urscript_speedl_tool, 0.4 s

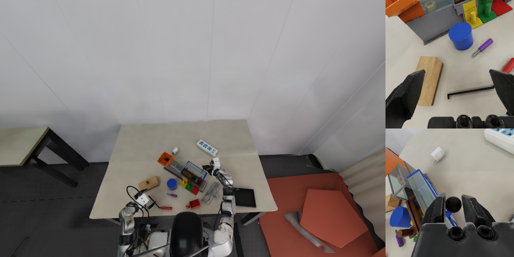R 54 975 482, -63 46 63, 77 50 40, 20. L -279 961 289, 47 57 68, 61 34 -71, 82. Camera 1093, -2 76 65, 100 3 0

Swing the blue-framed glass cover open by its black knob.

speedl(in_tool([0.001, -0.002, 0.000, 0.01, 0.01, 0.01]), a=5) # right
rq_move(153) # right
speedl(in_tool([0.000, 0.000, 0.000, 0.00, 0.00, 0.00]), a=5) # left
rq_move(0) # left
